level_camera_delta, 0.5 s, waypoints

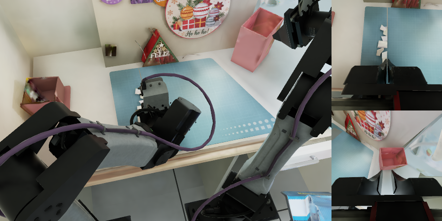R 311 524 579, -55 48 69, 70 -19 69, 27. L -24 673 386, -20 54 81, 97 -1 25, 1. Camera 706, 1 85 53, 100 -2 0

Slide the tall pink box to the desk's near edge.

R473505504498494510499 L501502499498501501499
